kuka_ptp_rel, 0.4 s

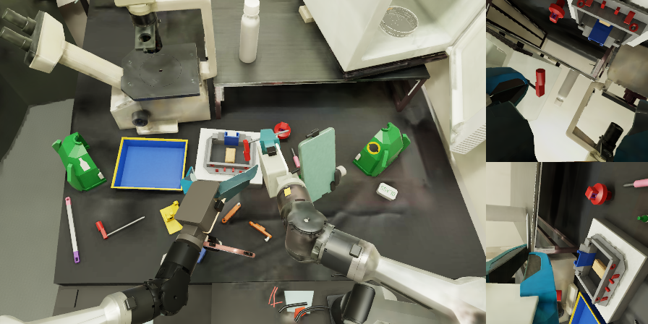R joints 56 69 -50 -64 54 -54, 367 -121 219, 86 -4 -51, -51 -14 -85, 4. L joints -68 79 -32 -65 -49 -25, 320 -18 190, 88 -44 -19, 32 83 -46, 36. Camera -2 10 846, 45 -10 -89, -12 -99 5

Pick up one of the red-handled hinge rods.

R: PTP_REL {A1 2.02, A2 2.19, A3 1.66, A4 -6.93, A5 -4.04, A6 -1.11}
R: GRIP(0.0)
L: PTP_REL {A1 0.27, A2 -0.54, A3 0.20, A4 0.18, A5 0.46, A6 0.46}
L: GRIP(36.9)
